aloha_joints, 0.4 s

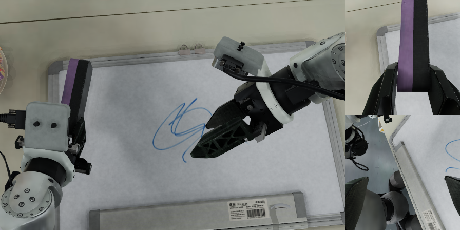R joints -86 -55 56 15 88 74 50, 243 -23 143, -26 79 -55, 60 -31 -74, 81. L joints -21 30 19 -46 -63 89 27, 294 164 76, 81 -13 -57, -20 -98 -6, 27. Camera 96 29 672, 32 -2 -95, -6 -100 0
[-0.370, 0.523, 0.329, -0.802, -1.097, 1.557, 0.479, 0.34, -1.495, -0.954, 0.977, 0.263, 1.541, 1.294, 0.869, 0.99]

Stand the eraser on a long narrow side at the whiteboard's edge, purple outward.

[-0.417, 0.388, 0.295, -0.581, -1.523, 1.532, 1.162, 0.00, -1.495, -0.952, 0.989, 0.270, 1.547, 1.289, 0.873, 1.00]
